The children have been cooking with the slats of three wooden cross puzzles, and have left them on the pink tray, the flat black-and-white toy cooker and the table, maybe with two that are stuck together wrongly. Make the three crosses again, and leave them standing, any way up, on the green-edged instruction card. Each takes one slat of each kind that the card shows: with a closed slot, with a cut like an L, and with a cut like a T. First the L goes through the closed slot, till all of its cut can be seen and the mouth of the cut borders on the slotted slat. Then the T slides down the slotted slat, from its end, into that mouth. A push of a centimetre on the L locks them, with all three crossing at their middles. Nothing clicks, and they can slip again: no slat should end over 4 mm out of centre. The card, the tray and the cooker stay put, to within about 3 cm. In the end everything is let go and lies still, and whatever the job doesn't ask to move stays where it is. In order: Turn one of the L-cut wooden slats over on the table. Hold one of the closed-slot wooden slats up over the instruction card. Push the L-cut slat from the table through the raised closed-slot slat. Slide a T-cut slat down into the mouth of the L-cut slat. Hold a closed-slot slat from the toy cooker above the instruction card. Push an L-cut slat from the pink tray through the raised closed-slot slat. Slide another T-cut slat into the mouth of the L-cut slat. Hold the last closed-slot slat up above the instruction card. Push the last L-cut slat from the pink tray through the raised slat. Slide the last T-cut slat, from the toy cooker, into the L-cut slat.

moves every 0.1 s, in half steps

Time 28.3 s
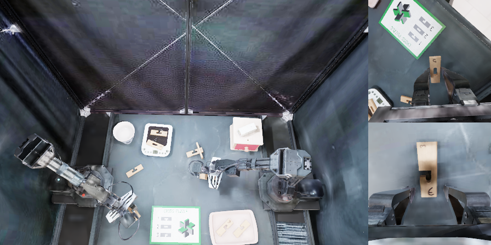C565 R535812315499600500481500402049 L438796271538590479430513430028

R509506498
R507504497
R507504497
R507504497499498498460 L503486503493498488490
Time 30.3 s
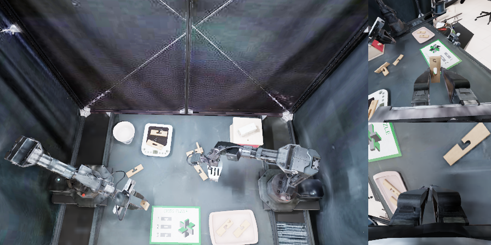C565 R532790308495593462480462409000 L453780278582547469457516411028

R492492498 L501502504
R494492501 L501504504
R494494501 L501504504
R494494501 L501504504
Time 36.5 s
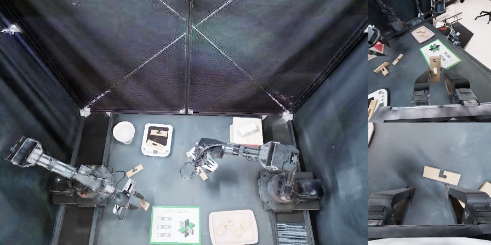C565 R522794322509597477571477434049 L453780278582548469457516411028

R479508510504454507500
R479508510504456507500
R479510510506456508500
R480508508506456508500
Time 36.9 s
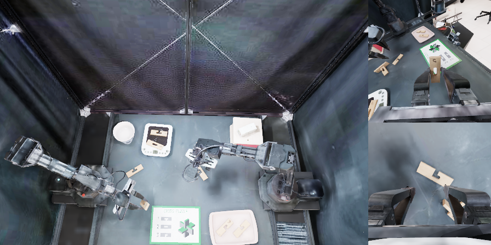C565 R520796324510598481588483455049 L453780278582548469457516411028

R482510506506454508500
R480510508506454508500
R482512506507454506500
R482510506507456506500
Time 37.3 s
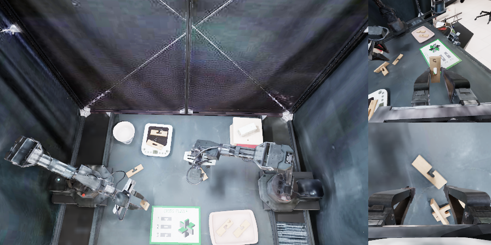C565 R517798327509599487597488480049 L453780278582548469457516411028

R483510504506456508500
R483512504506456508500
R487516501506454508500
R492518500507454506500
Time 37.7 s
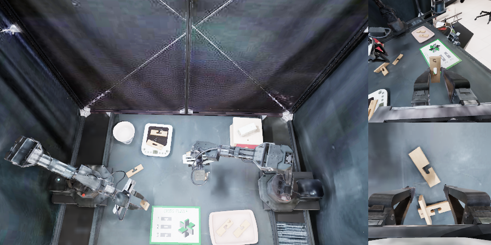C565 R515799329506600492600495507049 L453780278582548469457516411028

R494518499505454503500
R497518497505456503500
R497520497505456503500
R497522495507456506500
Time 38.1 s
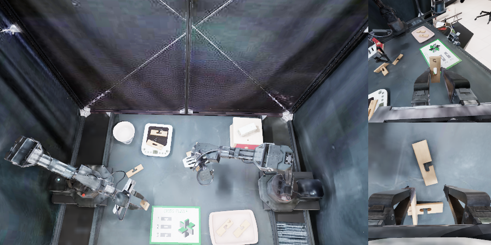C565 R514802330503600496594498533049 L453780278582548469457516411028

R499522494507456506500
R499520494507456506500
R499510494505470503500
R500502492502486500500
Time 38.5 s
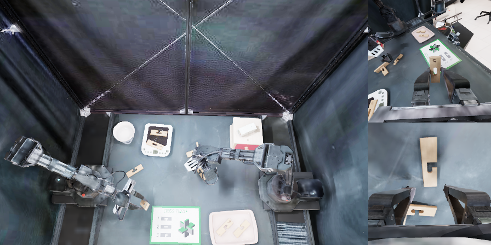C565 R514805330500600499585500552049 L453780278582548469457516411028

R500496492
R500496492
R502496492
R502496492
R499496494
R502496492
R499496494
R499496494
R499496494
R499496494
R499496494
R500496492
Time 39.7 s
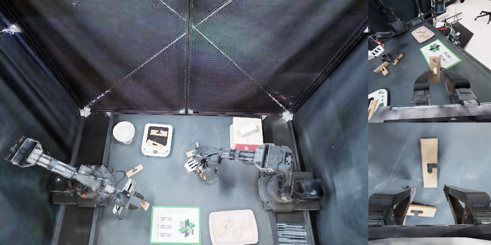C565 R514805329501600499585500553049 L453780278582548469457516411028

R499496496
hold
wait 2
R505514497
R507524497
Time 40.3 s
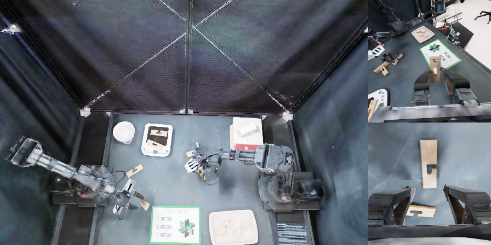C565 R514806329500600499585500553049 L453780278582548469457516411028

R509530496
R509530496
R507528496
R507528496
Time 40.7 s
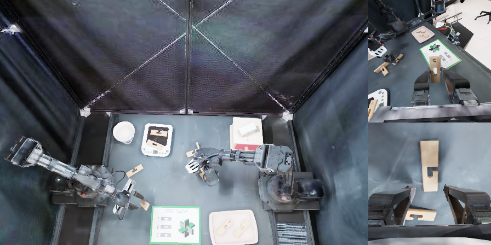C565 R514808329499600500585501553049 L453780278582548469457516411028

R505528497
R502530499
R502530499
R505528497
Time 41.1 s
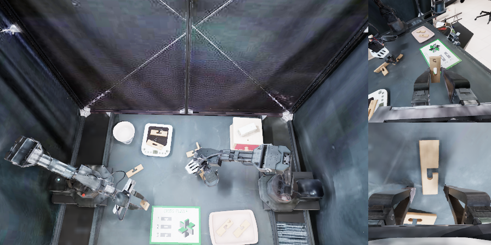C565 R514811329499600500585501553049 L453780278582548469457516411028

R505520497
R505516497
R505514497
R505514497
R505514497
R505514497
R505514497
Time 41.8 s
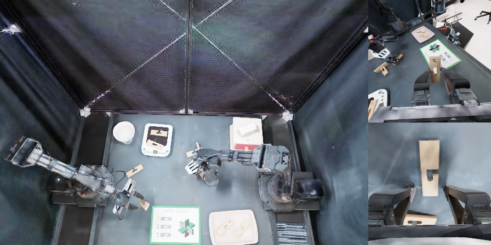C565 R514812329499600500584501554049 L453780278582548469457516411028

R504512499
R504510499
R504508499
R504508499500500498460
R504508499500500498460
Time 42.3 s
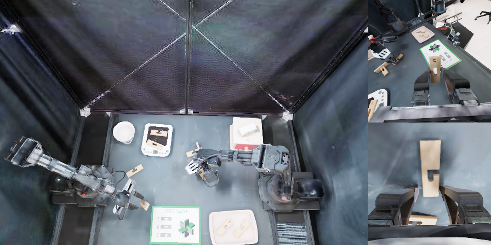C565 R514812329500600500584500554033 L453780278582548469457516411028

R503508497500500500463
R501506496498500500472
R501506496498500500472
R503508497499500498472
R503508497
R503508497
R503508497
R503508497
R503508497
R503506497
R503506497
R503508497
R503496497
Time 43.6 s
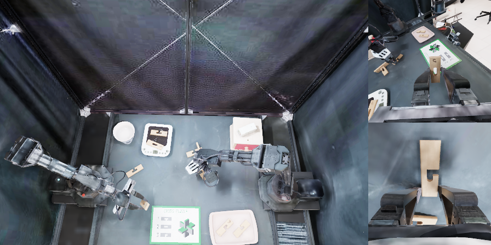C565 R515812329500600500584500554028 L453780278582548469457516411028

R503484497
R500468498
R496456499
R489458502
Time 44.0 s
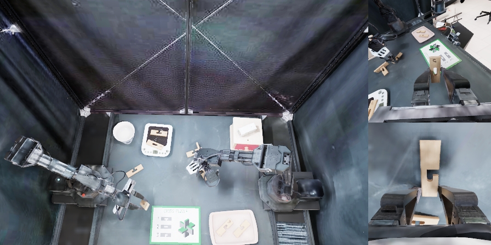C565 R516810328503600499584498554028 L453780278582548469457516411028

R487470503501500506490
R489480502
R489482504
R489484504
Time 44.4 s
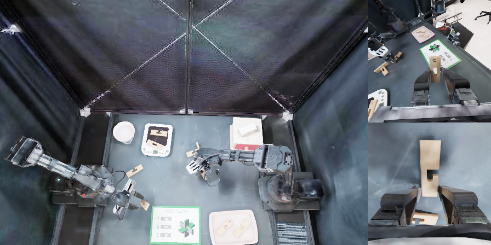C565 R516809328502600499584499554028 L453780278582548469457516411028

R491484504
R491484504
R491484504
R491484504
R491484504
R491488504
R493492504
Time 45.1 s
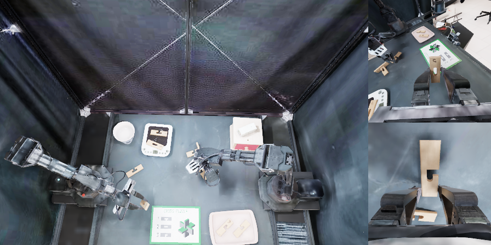C565 R515807328501600499584500554028 L453780278582548469457516411028

R497496503
R497496503
R496496501
R496496501
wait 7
R500480498497512503490 L514492509494494488490
R501462494491524504490 L531486517487488476490
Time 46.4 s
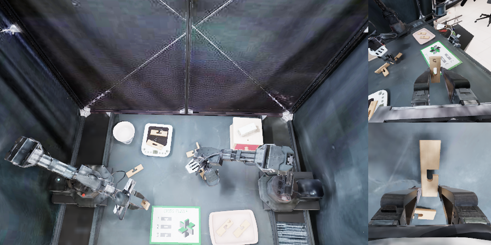C565 R514805328499600498586502551028 L455778278585544469459516410028

R502458492485532505490 L550484532484480472490
R502466492481536502490 L560488543486476474490
R503478497485528501490 L545496535490482483490
R503482497486526499490 L549494536490482483490
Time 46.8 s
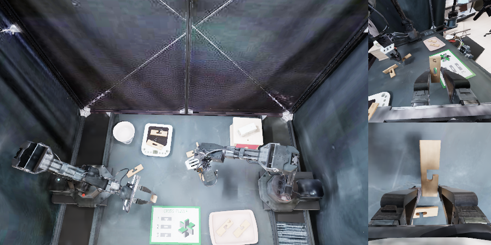C565 R514800326497600491593506536028 L463777284592531476471514405028

R502480492484528498490 L561490537490482481490
R503482495486528499490 L562486535490484479490
R502478490482530498490 L563486537489484477490
R501474486480532497490 L567486538488484473490
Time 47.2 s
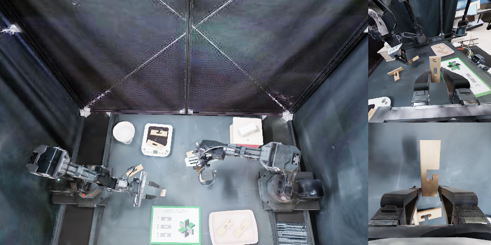C565 R515796323496598481598508518028 L475776291597517485484510402028

R502480490482526498490 L553486529489488477490
R501478488480528497490 L542488524488492473490
R502476484477532495490 L537488519487494466490
R501470478473536494490 L525488514492496473490
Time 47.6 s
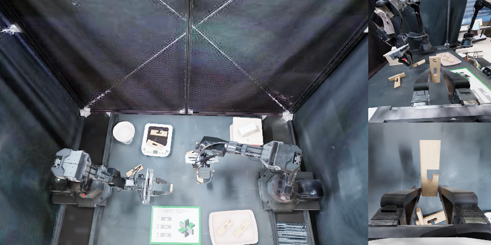C565 R515792320494595471600507500028 L483775295600500490490505401028

R502468474471536493490 L511490507495498486490
R501468471469536491490 L500494502
R501468471467536490490 L498496501
R499466469468534488490 L498496501
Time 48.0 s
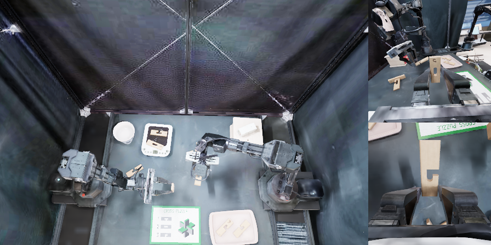C565 R515786315492589456598499479028 L484774296600497491491504400028

R499468471466532488490 L498496501
R499468469466530486490 L498494501
R499470469464528486490 L498494501
R497472469463528483490 L498494501
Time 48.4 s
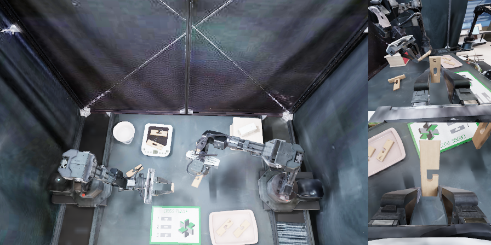C565 R515780309489580442592485463028 L484774296600497491491504400028

R497476469463526481490 L498494501
R497480469462524479490 L498494501
R497482470462524477490 L498494500
R497484470460522476490 L498494500
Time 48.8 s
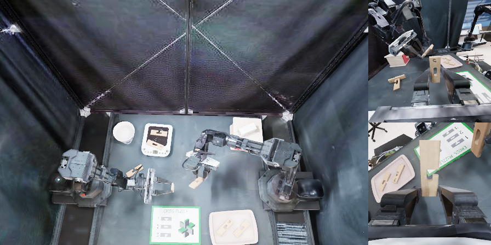C565 R514776303489568428583466456028 L484774296600497491491504400028

R494484472460520476490 L498494500
R494484474461518474490 L498494500
R493486476461516472490 L498494500
R493486478461514472490 L498496500
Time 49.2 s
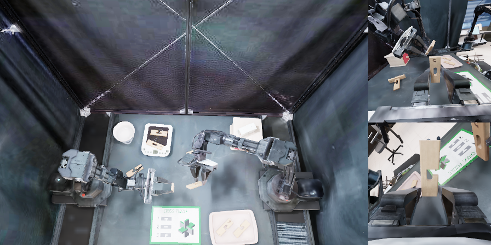C565 R514772298490555417573447456028 L484774296600497491491504400028

R492486482461514474490 L498494500
R491488484461514472490 L498494500
R489490485461512472490 L498494501
R489492487461510472490 L498494500
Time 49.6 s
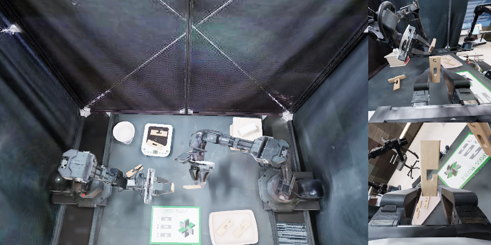C565 R512769294491535407557425466028 L484774296600497491491504400028

R490492489461510472490 L498496500
R493496496473506482490 L498494500
R492496498473506482490 L498496500
R488494497468506478490 L498496500
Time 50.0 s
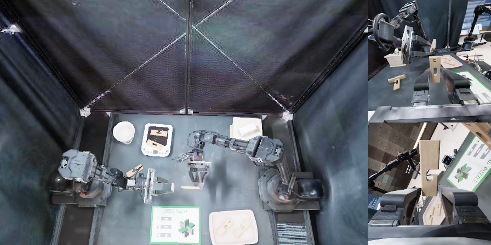C565 R511768292492521403545414478028 L484774296600497491491504400028

R486498499463506473490 L498496500
R485498501462506471490 L498496500
R491500504473504482490 L498496500
R495500505485502492490 L498496500
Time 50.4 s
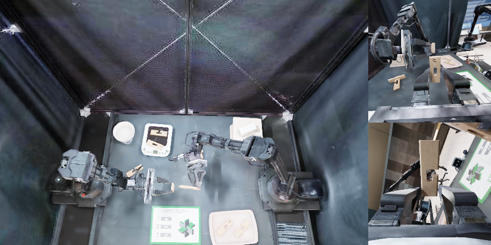C565 R509767292491505400532406492028 L484774296600497491491504400028

R497502503494502499490 L498496500
R497502503 L498496500
R497502503 L498496500
R499504504 L498496500
R499504504 L498496501
R499504504 L498496500
R499504504 L498496501
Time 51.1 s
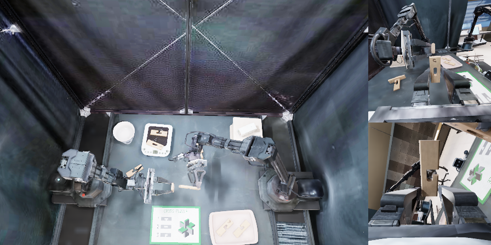C565 R509767292491504400532406493028 L484774296600496491491504400028

R499502504
R499504504
R499504504
hold
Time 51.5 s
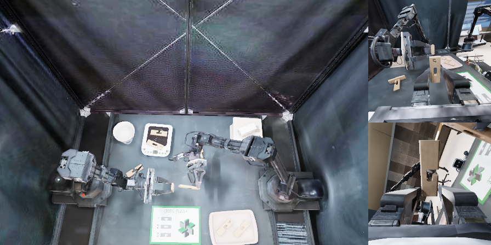C565 R509767292491504400532405494028 L484773296600496491491504400028

hold
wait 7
L510474502500498498490
L521448505499498496490
L526448502
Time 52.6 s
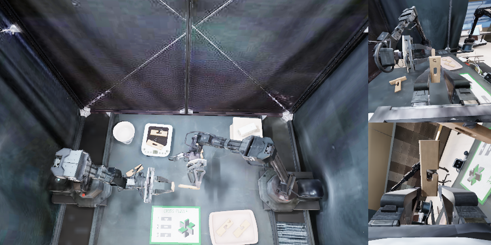C565 R509767292491503400532405494028 L485769296600496492492504400028

L529460501
L521480499
L515488499
L511490498
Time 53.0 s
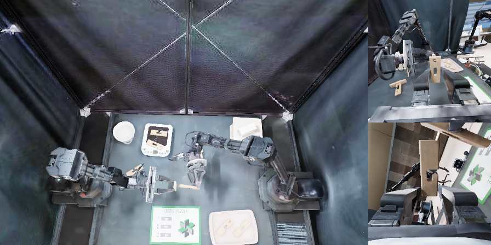C565 R509767292491503400532405494028 L487767296600496492492504400028

L508490500
L508490500
L508490500
L508492500
L508492500
L508492500
L508492500
L508492500
L508492500
L508492500
L508494500
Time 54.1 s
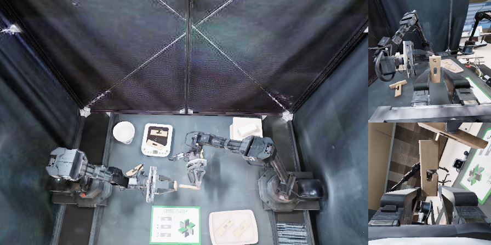C565 R509767292491503400532405494028 L488766296600495492492504400028

L504496501
hold
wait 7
L506496499
L509492498
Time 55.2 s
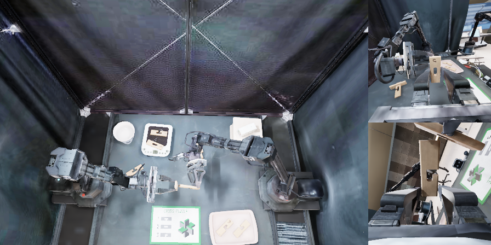C565 R509767292491503400532405494028 L489765296600495492492504400028

L511488498
L509486498
L507486497
L505484497
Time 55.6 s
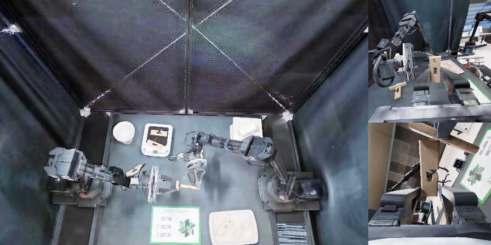C565 R509767292491503400532405494028 L490764296600495492492504400028

L507480497
L507476497
L507472496
L507472497
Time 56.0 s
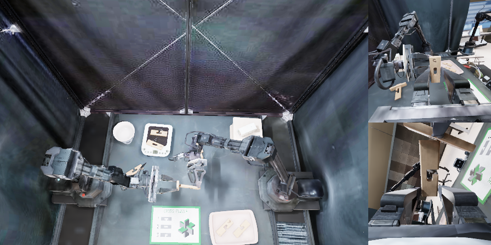C565 R509767293491503400532406494028 L490762296600496492492504400028

L507472497
L507472496
L507472497
R498498500499502496490 L507472496499502494490
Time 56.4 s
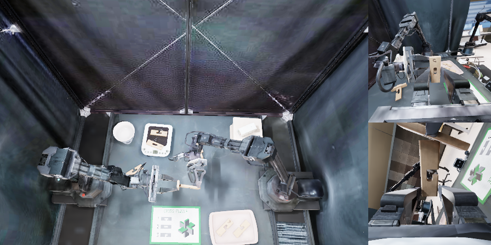C565 R509767293491503400532406495028 L491760296600497492492504400028

L507468496499502494490
R498494500499502487490 L509472498499500494490
R502488499499500479490 L504478499
R502486499499500477490 L505476497499500494490
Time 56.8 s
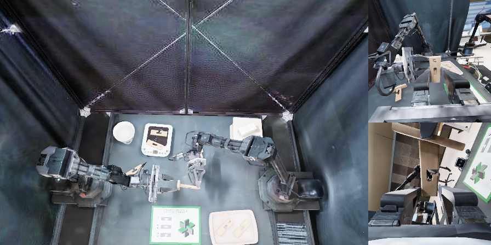C565 R509766293491502400525403496028 L491760296600497491492503400028

R502484499499500477490 L505478497499500494490
R502484499500500475490 L507480497499500494490
R500486498500500482490 L507480497500500492490
R500486498502500482490 L507486497499500494490
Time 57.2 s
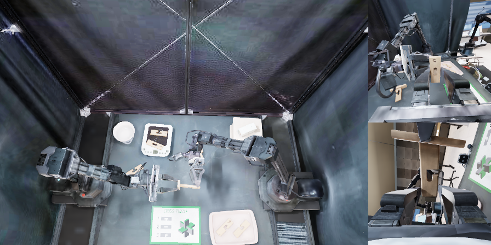C565 R509763293490502400513401497028 L491759296600497492492503400028

R500488498501500480490 L509490496501500494490
R499488498501500478490 L513496497
R499488498501500480490 L514500495
R500488498501498486490 L514498495
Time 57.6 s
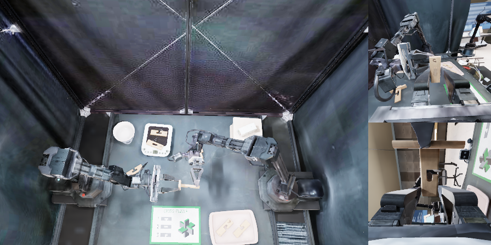C565 R509761293490502401500400498028 L493760296600496492492503400028

R500490498501498494490 L515496495
R500494498 L518496494
R500496498 L520498494
R500496498 L520500494
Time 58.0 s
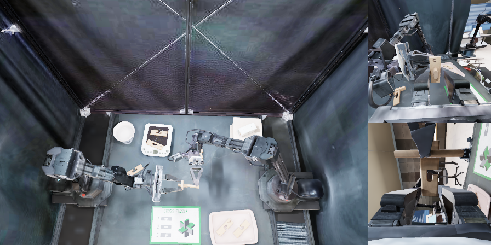C565 R509761293490502400498400498028 L495760296600495492492503400028

R501496496 L514500495
R501496496 L514500495
R501496496 L515500495
R500496498 L518500494
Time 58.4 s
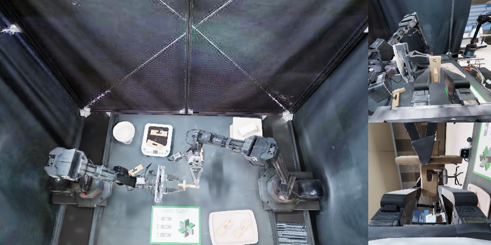C565 R509761293490503400497400498028 L497760295600494492492503400028

R500496498 L520500494
R500496498 L515500495
R500496498 L507500496
R500496498 L503500497
